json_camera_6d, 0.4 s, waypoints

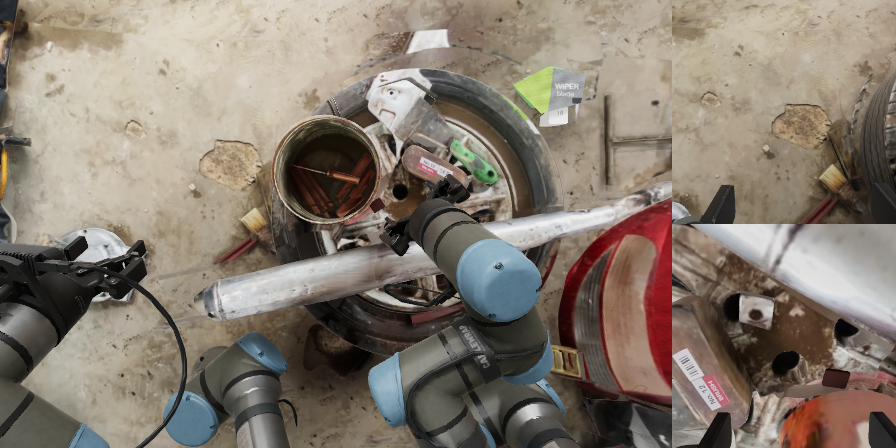R 127 -36 700, -14 -30 94, -74 67 11, 88. L -333 28 603, 10 -51 85, 99 6 -8, 88. Camera 990, -4 6 -100
{"right": {"position": [0.127, -0.036, 0.700], "rotation": [0.663, 0.680, 0.313, -0.736, 0.669, 0.106], "gripper": 0.088}, "left": {"position": [-0.333, 0.028, 0.603], "rotation": [0.014, -0.858, -0.513, 0.995, 0.064, -0.081], "gripper": 0.088}}

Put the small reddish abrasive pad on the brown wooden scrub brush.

{"right": {"position": [0.118, -0.038, 0.706], "rotation": [0.595, 0.739, 0.315, -0.791, 0.609, 0.066], "gripper": 0.088}, "left": {"position": [-0.333, 0.028, 0.603], "rotation": [0.014, -0.858, -0.513, 0.995, 0.064, -0.081], "gripper": 0.088}}
